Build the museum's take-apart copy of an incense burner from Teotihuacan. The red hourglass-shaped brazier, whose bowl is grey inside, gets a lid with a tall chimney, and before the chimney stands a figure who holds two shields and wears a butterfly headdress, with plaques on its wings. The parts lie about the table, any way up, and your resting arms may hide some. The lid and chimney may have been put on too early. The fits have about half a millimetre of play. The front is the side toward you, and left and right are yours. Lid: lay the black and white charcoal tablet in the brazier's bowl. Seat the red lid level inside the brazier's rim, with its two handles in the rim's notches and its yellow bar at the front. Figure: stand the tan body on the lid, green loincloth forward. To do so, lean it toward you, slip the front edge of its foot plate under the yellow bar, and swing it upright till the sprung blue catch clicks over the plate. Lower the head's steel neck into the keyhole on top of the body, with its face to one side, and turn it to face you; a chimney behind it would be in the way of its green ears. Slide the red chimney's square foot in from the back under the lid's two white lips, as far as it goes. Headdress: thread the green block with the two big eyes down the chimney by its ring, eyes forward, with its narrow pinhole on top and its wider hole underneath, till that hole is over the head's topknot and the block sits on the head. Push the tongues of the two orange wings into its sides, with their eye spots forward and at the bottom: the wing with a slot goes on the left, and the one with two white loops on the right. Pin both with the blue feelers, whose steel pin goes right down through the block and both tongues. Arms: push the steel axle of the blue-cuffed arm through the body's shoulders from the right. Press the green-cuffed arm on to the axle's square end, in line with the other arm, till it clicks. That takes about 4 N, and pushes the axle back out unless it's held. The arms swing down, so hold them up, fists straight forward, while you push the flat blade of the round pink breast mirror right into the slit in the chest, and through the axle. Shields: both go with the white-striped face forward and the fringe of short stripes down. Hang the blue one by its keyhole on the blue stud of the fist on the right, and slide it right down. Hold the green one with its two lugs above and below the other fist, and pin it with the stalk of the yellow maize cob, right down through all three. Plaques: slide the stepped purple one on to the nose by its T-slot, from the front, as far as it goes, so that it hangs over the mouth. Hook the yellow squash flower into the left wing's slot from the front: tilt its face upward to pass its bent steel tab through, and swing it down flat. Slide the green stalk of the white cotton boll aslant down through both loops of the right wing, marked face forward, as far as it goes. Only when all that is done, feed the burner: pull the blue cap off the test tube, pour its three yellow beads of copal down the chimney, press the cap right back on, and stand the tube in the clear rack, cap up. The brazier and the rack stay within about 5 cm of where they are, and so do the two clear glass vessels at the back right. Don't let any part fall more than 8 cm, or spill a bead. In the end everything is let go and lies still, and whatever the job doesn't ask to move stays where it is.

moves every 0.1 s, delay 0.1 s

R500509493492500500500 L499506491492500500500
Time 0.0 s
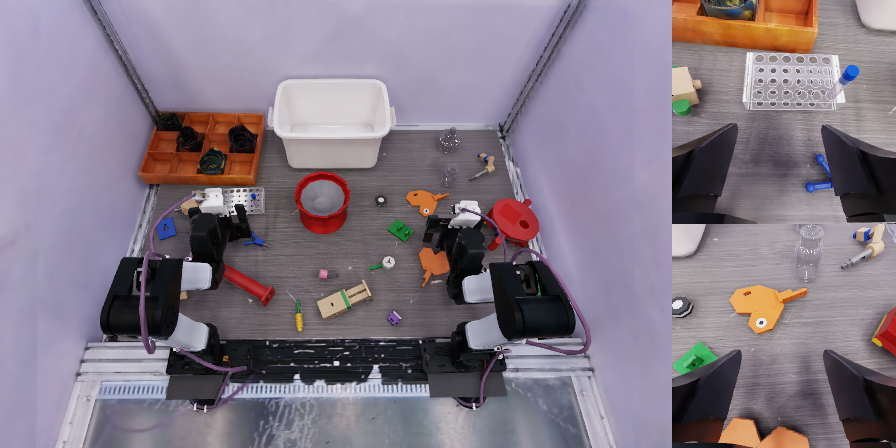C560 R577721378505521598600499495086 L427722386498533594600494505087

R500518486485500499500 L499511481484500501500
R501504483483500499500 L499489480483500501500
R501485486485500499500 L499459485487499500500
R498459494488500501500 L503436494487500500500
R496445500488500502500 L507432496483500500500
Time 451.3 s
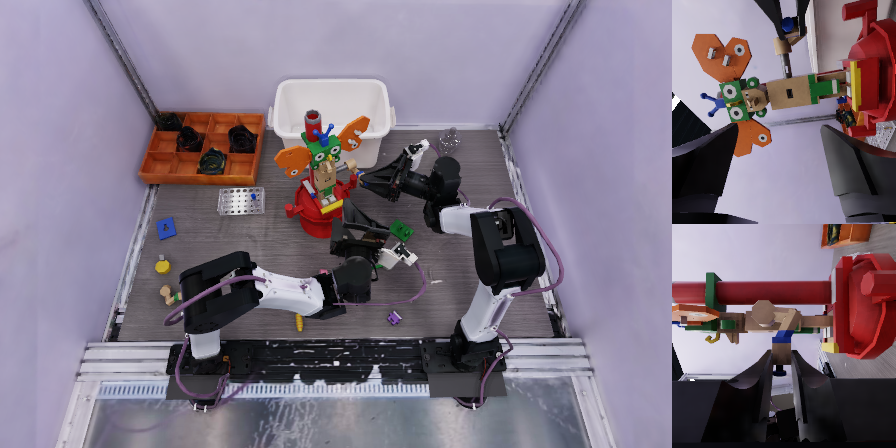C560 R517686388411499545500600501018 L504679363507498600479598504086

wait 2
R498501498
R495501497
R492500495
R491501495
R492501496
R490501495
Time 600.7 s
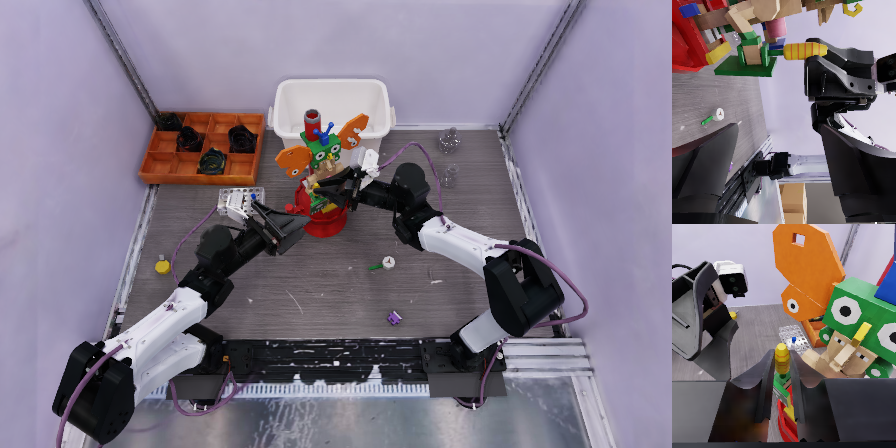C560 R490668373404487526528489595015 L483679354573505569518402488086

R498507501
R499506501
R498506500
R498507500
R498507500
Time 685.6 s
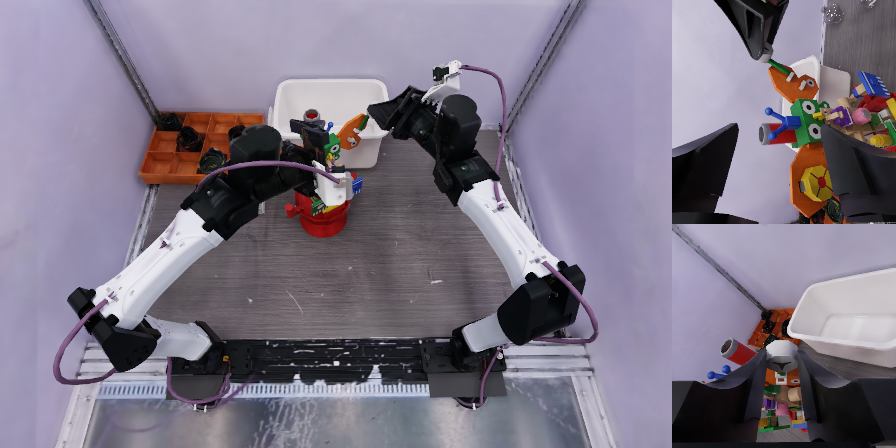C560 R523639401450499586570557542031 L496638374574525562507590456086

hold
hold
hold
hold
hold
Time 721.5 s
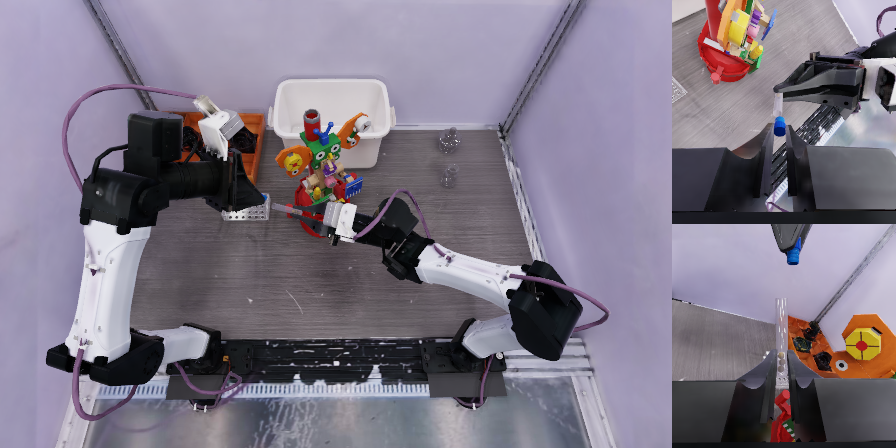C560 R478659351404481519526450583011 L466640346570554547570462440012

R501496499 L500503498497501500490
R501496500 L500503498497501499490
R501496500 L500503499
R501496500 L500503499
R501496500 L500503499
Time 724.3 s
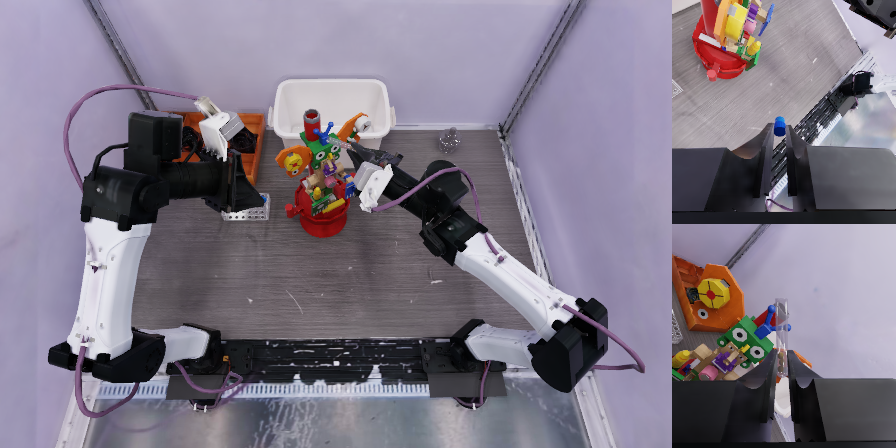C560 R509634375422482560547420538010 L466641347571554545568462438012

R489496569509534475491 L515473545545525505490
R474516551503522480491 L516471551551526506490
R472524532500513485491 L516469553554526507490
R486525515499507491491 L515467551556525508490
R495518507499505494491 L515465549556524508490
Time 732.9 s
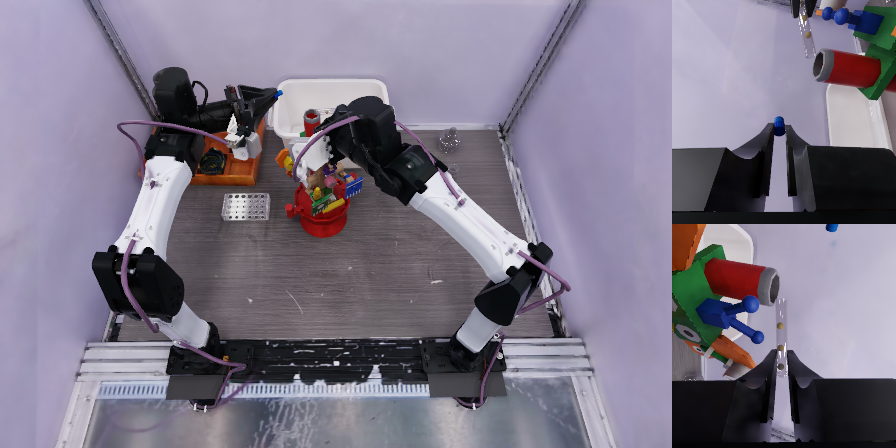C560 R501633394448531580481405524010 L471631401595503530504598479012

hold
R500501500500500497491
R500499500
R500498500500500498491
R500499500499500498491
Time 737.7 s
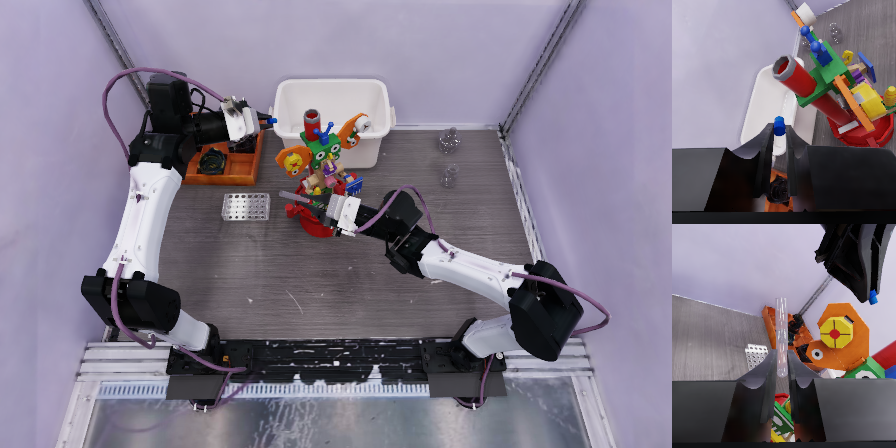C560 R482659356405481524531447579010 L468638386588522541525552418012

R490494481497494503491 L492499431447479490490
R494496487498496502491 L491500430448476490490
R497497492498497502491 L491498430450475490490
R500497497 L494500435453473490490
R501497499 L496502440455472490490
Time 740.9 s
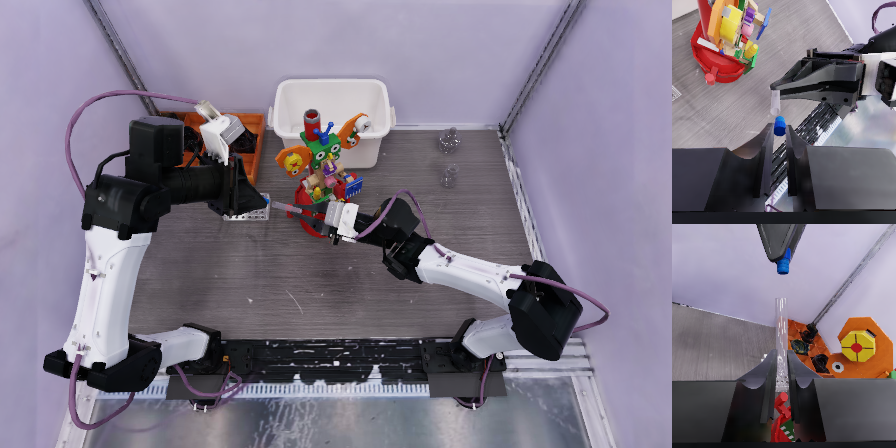C560 R479658351404479519528450582010 L467642345572551547568461438012

L504512506502496500490
L503512507501496500490
L502510507500496501490
L501511507499496501490
L501510505499497502490
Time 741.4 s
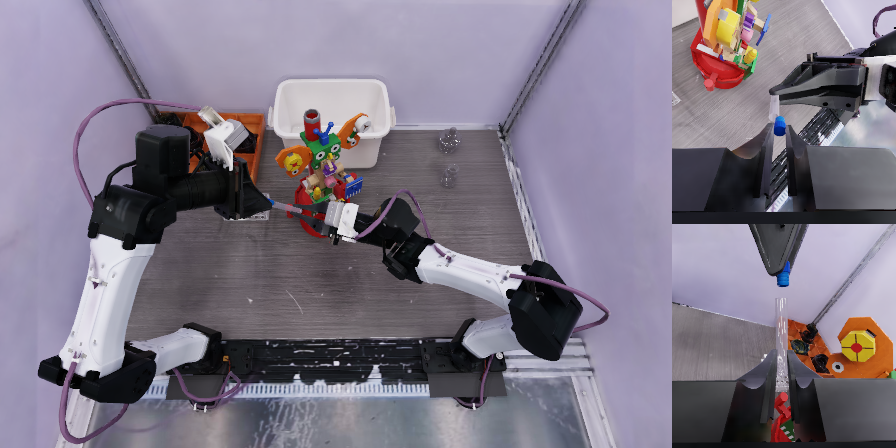C560 R479658351404479519528450582010 L469643346572549549568461438012

L499511504498497502490
L498510503498498502490
L498510503498498502490
L498510502498498502490
L498510502498498502490
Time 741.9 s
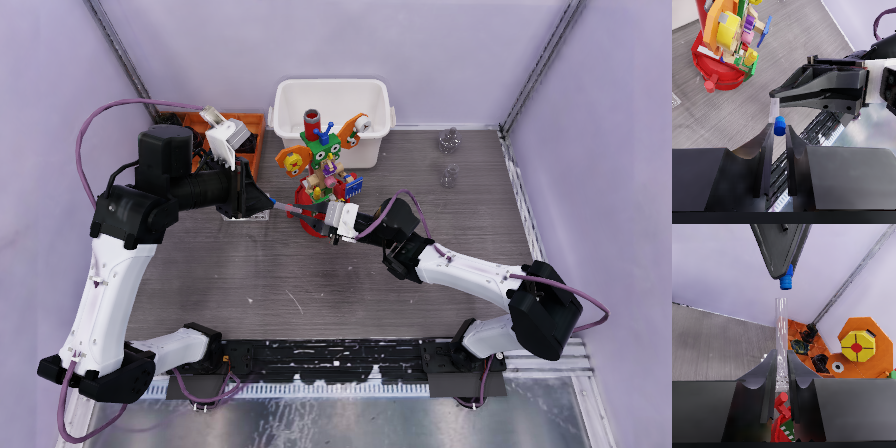C560 R479657351404479519528450582010 L469644346572549550569461439012

L498509502
L499505501
hold
hold
hold
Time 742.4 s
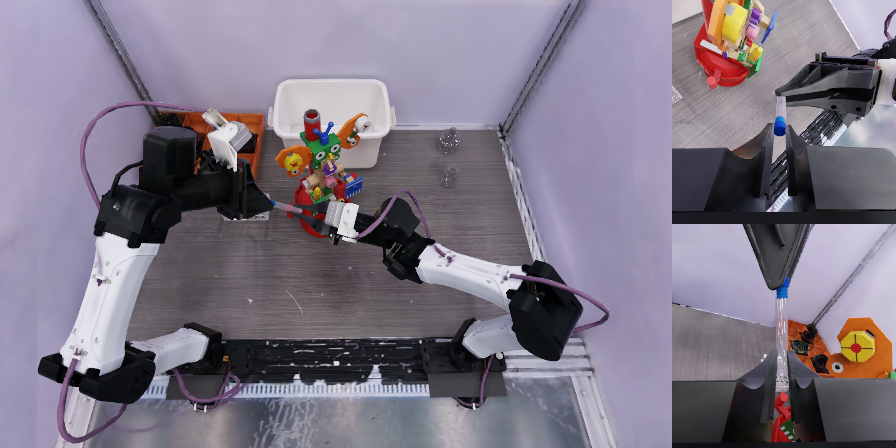C560 R479657351404479519528450582010 L469646347570551550571462440012

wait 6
L501501500
hold
hold
hold
hold
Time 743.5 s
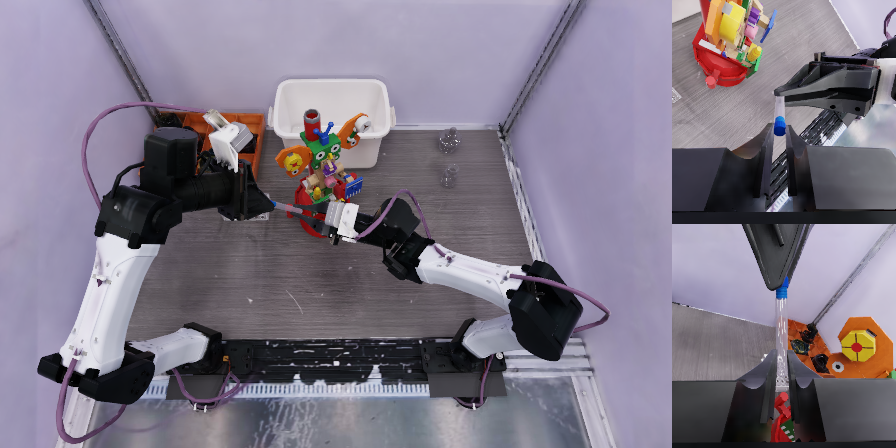C560 R479658351404479519528450582010 L469646347570551550570462440012

L501501501
L502502501
L502503501
L502503502
L503503502
L503503502
L503502502
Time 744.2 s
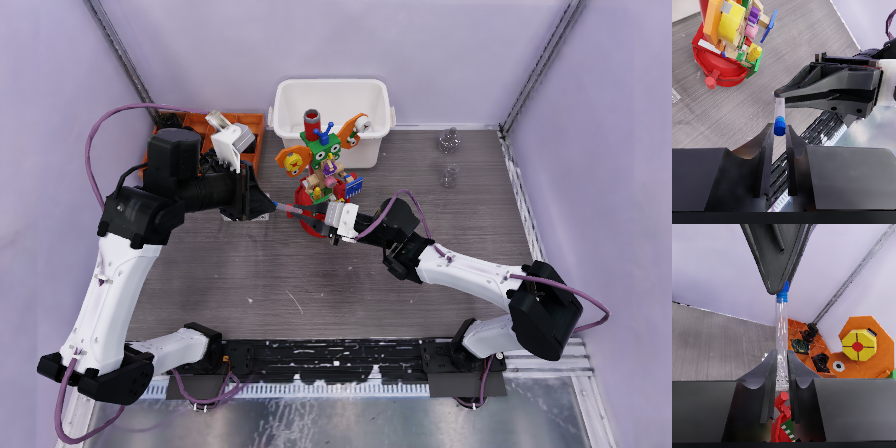C560 R479658351404479519527450582010 L470648347570551550571462440012

L502501502
R500498500 L502500502
R500497500 L502500502
R500498500 L502500501
R500497500 L502500502
R500498500 L502500501
R500497500 L502500501
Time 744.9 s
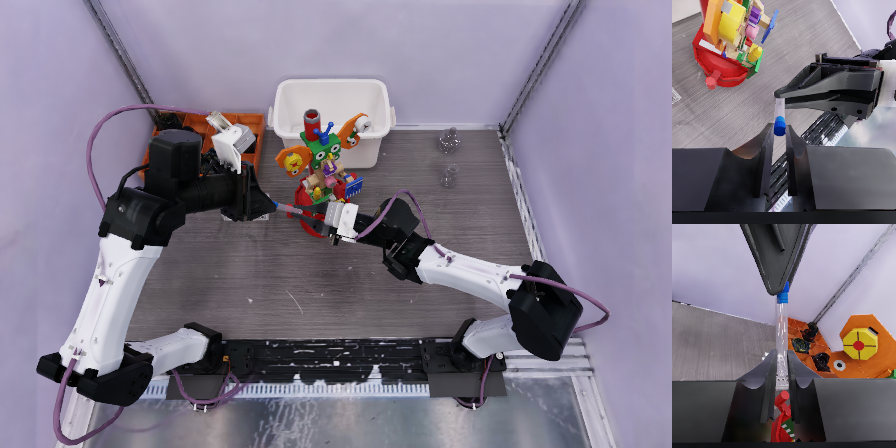C560 R479658351404480519527450582010 L470648347570551550571462441012

R500498500
R500498500
R500498500
hold
R500498499
L501503501
L501504501
L502506501
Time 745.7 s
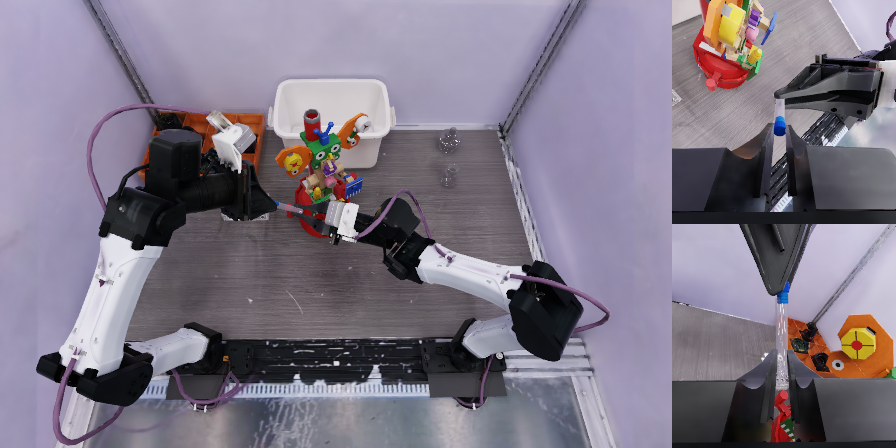C560 R479658352404479520528450582010 L470648348570550551571462440012

R499499499 L503507500
R499498498 L503507499
R498498497 L504507498
R498498497 L503505498
R498498497 L504506499
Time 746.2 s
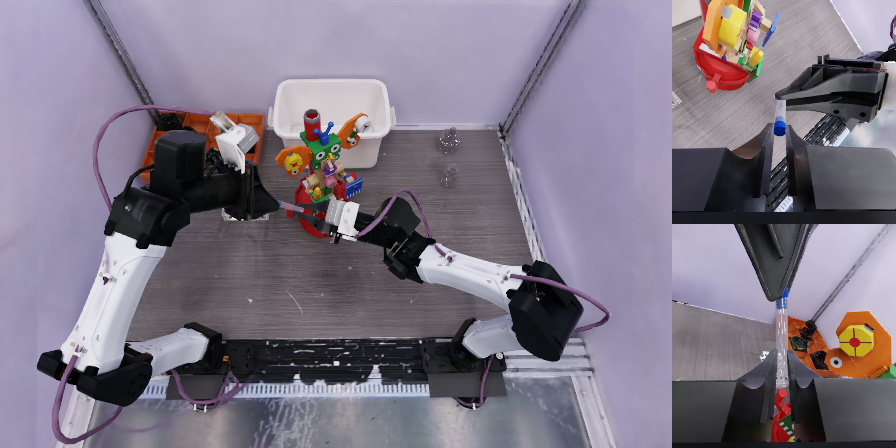C560 R479658352404480521529450582010 L471649349570550552571463440012

R498497497 L504506498
R498497497 L504506498
R498497497 L503505498497501500490
R498497496 L504505498497502500490
R498497497 L504505498497502500490
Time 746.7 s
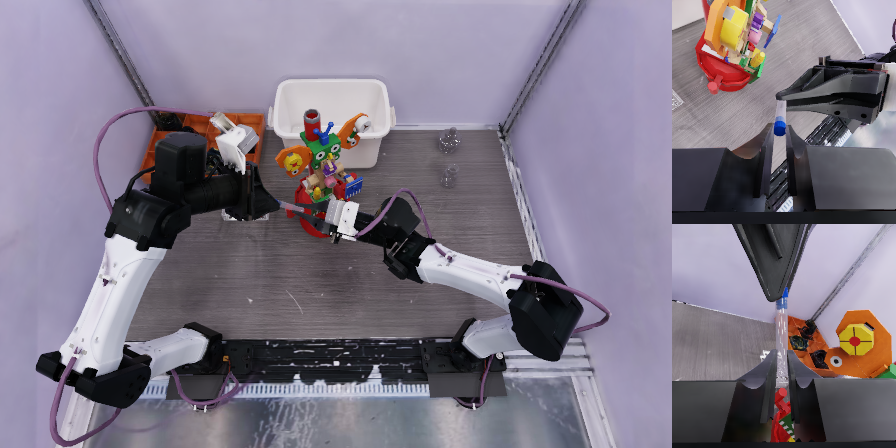C560 R480659353404480521529450582010 L471649349569550553572463441012

R498497497 L503505498497502500490
R498497497 L503505498497502500490
R498497497 L503505498497502500490
R498497497 L503505498497502500490
R499497497 L503505497497502500490
R499497497 L503504497
R499497497 L503504497
R499497497 L503504497
R499497497 L503504496
R499497497 L503504496
R499497497 L503504497
R500498499501500500491 L501502499498501500490
R501499501 L499500500499500500490
R501499501500500500527
R501499501500500500527
R501499501500500500524
R505505510498504498500 L496497500
R507508517496507497500 L494495499502498500490
R507509517496507497500 L494495499502498500490
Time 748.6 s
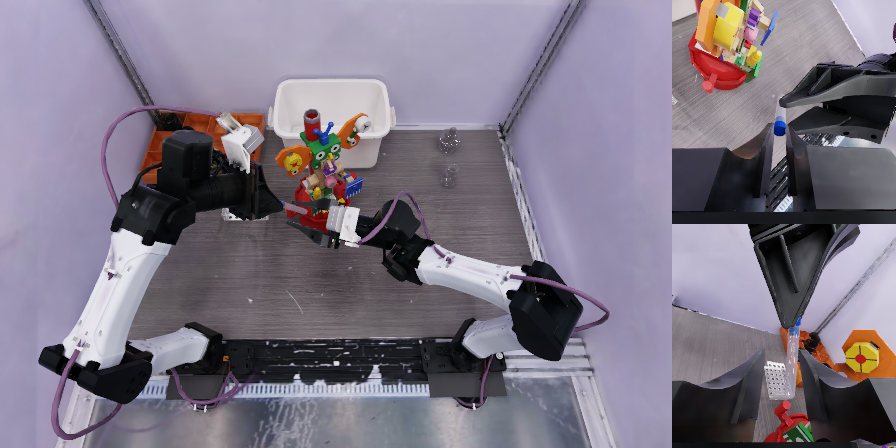C560 R478656348404476514524448582037 L473651349570551550571461441012

R505509514496506497500 L495495498
R505508513497506497500 L496496498
R504506510497505498500 L496497499
R509505502498501498500 L497498500
R514504494499498499500 L498500501
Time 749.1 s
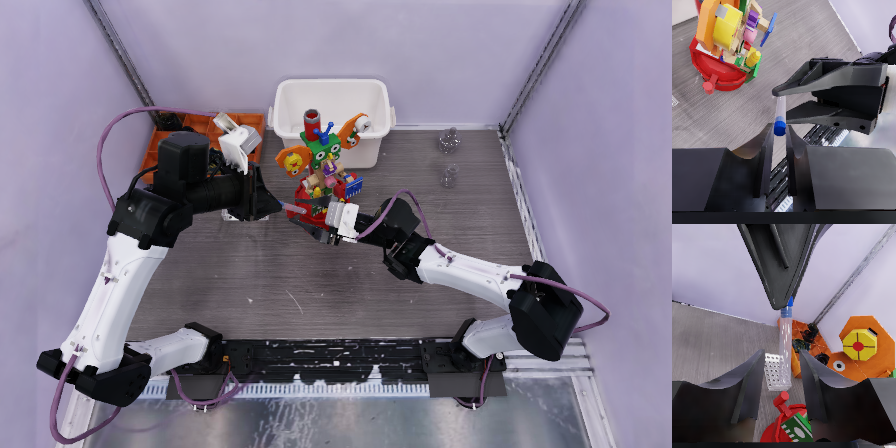C560 R479658352404480520527450582037 L472649349570550551570462440012

R529502496497502503500
R540504496493505505500
R534523502479510509540
R522534508468514514540
R510552510457517517539 L493508505503505508490
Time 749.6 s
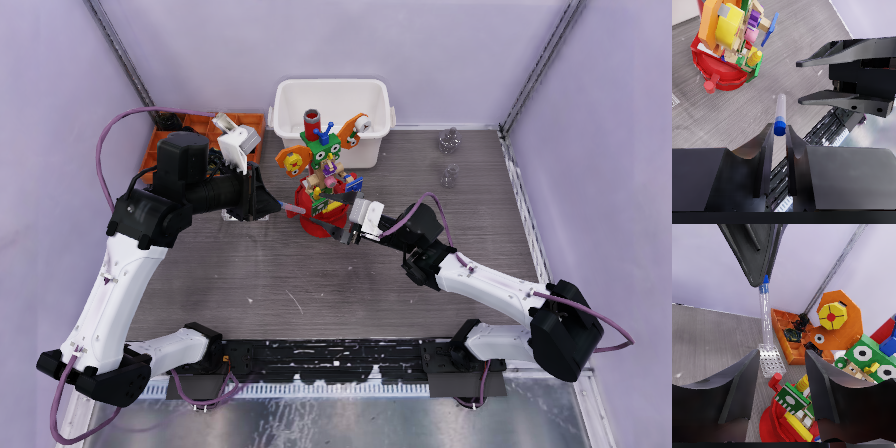C560 R492659353409476533540461583075 L472650349570550551571462441012

R507563512451520519512 L486515509505510515490
R509566507451522523508 L473522529506513523490
R514565505452525526500 L466528545506515528490
R517562507454529529500 L464537556504518531490
R518558508456532530500 L467545557502522532490
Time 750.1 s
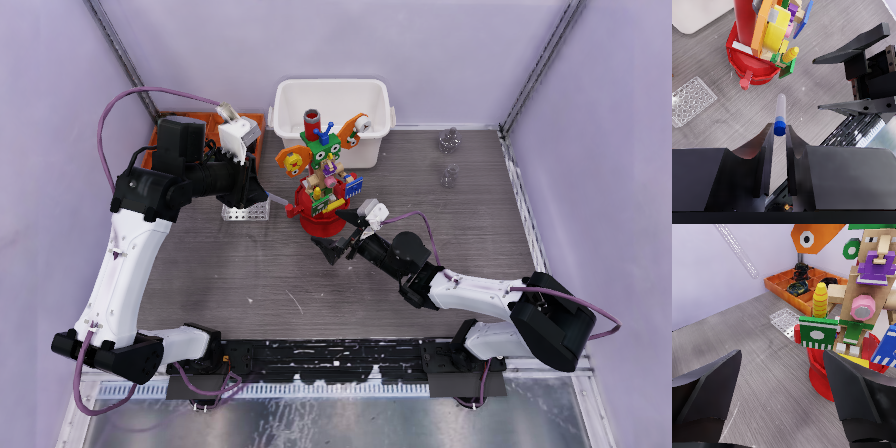C560 R496686355427490568566519573086 L461656363559564550574483435012

R497548515462533530500 L472552553500527531490
R478540520467533529500 L473556551499529530490
R454531524474532529500 L473560547498531529490
R440517525481532532500 L473562544497532527490
R436518517487528529500 L473565540495533524490
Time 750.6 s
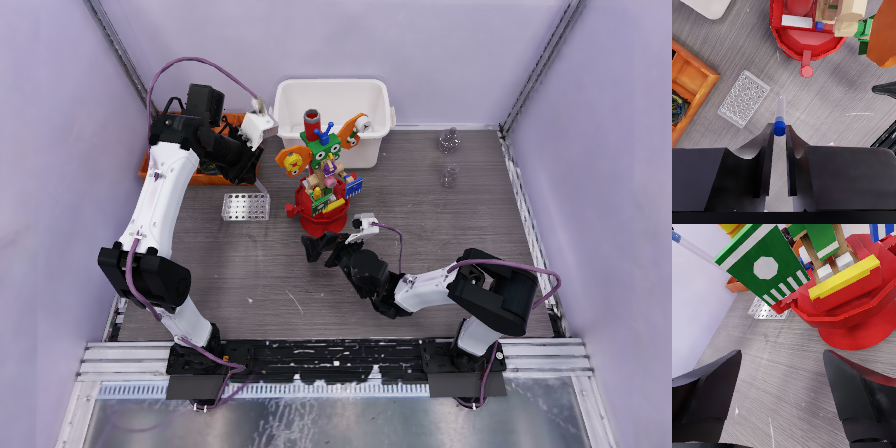C560 R484703361460505591574561529086 L451678385545583532554503416012

R438528507490524524500 L473566537493532522490
R451533497493516516500 L479561534495525515490
R462531492495509510500 L486554531498517510490
R481521492497505505500 L492542512497511505490
R492512495498503503500 L496534499496507502490
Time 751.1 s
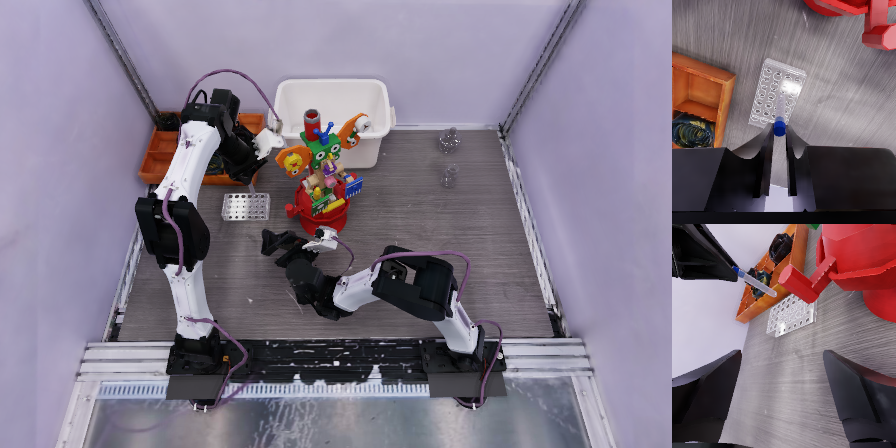C560 R464712363477505597563577511086 L444700399534592517530506405012

R497508495 L499526492495505501490
R497509494 L499520490495503501490
R495509493 L500510494497502500490
R494509492 L500508495
R495509493 L501507494497502500490
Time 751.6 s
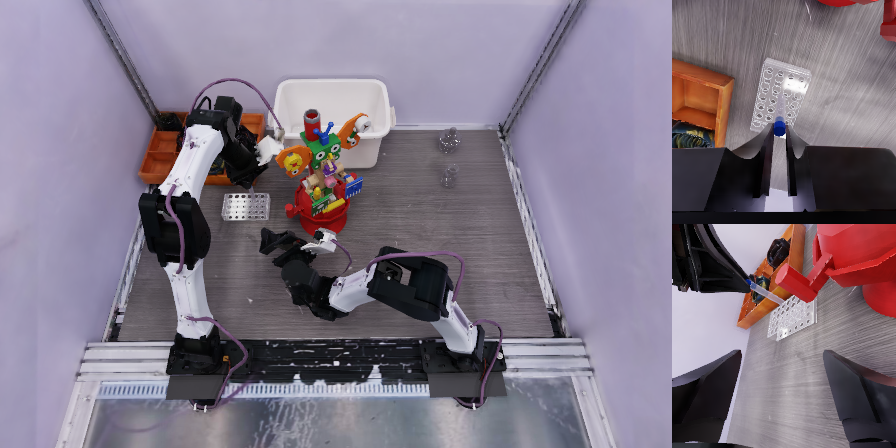C560 R464711363480505598562578509086 L443704398534593515528505404012

R496509494 L501507494497502500490
R498506497 L501507494497502500490
R499503499 L501505495
R500500500 L501503496
L501502497
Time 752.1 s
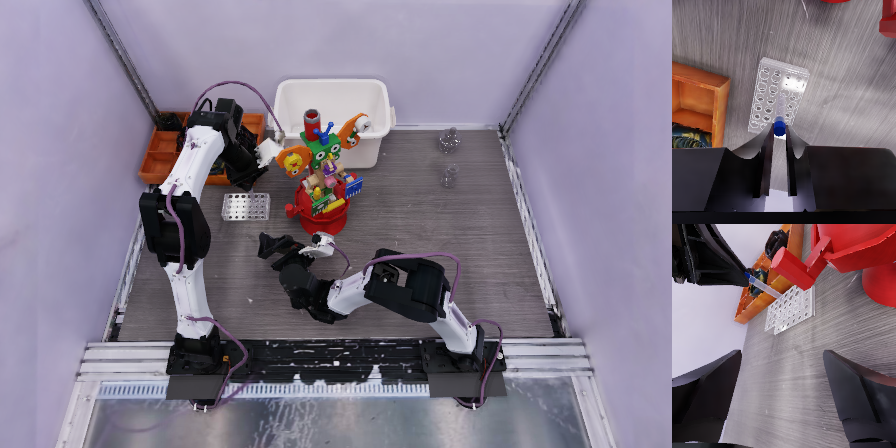C560 R463714362479506598563577509086 L443706397534593513526504404012

L501501497
L501501498
L501500498
hold
hold
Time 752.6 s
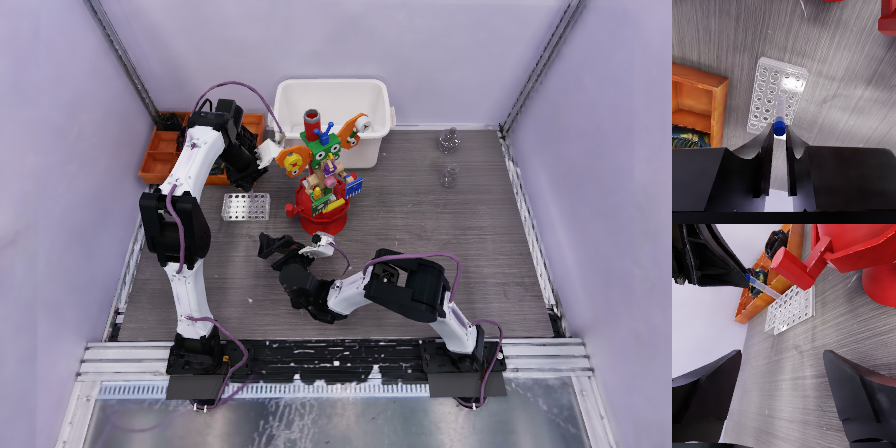C560 R463714362479506598563577509086 L443706397533593512526503404012

hold
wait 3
L502503500
L503506500500501501490
L503509500
L502510502
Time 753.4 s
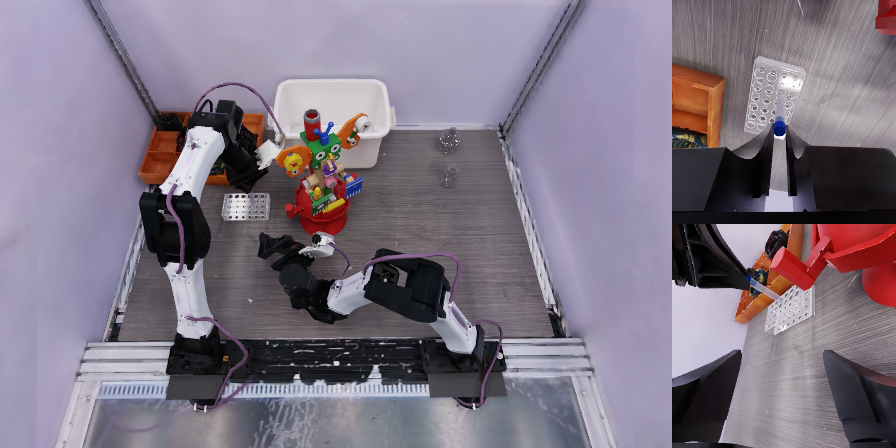C560 R463714362479506598563577509086 L443707395533594510526501403012

L501510504
L501509505
L501508506
L501507506
L501507505
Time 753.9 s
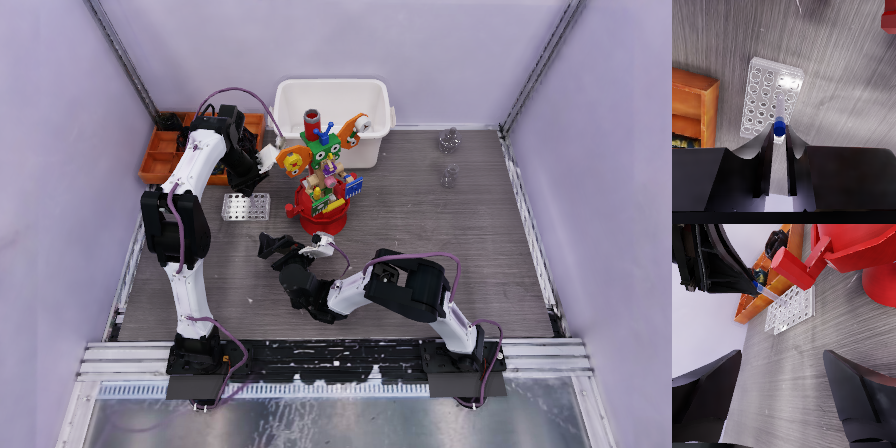C560 R463714362479506598563577509086 L443711395533594510526501403012

L501507504
L501505504
L501503504
L501501505
L501500505
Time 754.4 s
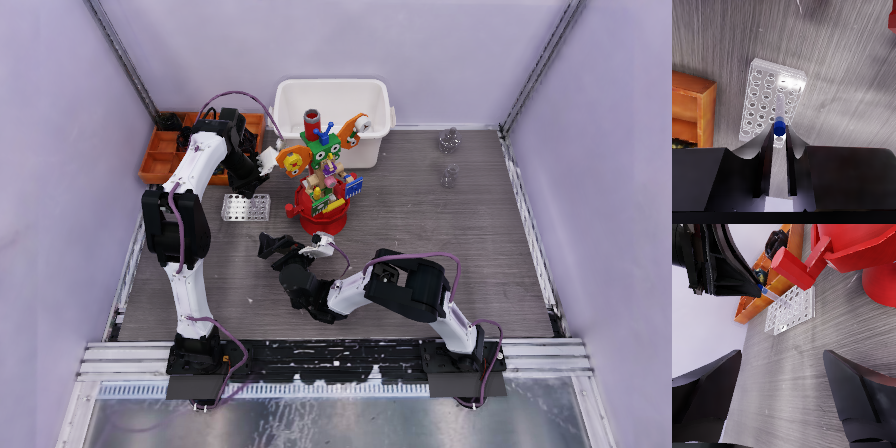C560 R463714362479506598563577509086 L443712395533594509526500403012

L501500504
L501500504
L501500503
L500499502
L500499502
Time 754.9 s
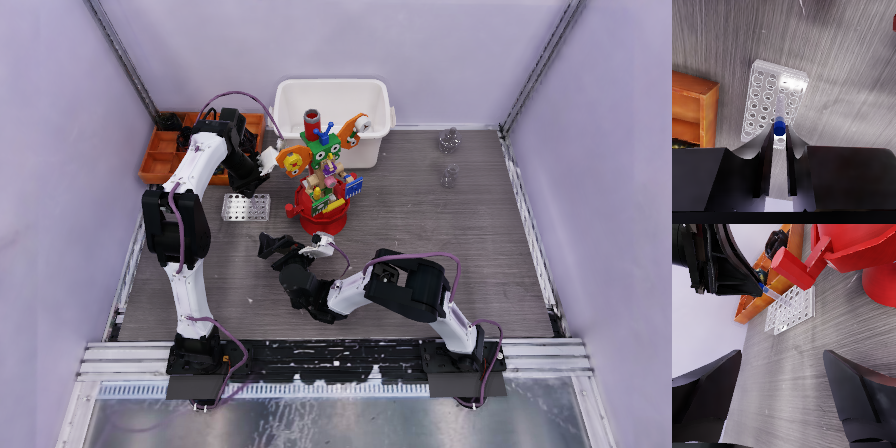C560 R463714362479506598563577509086 L443713396533594511526502403012

hold
hold
hold
hold
hold
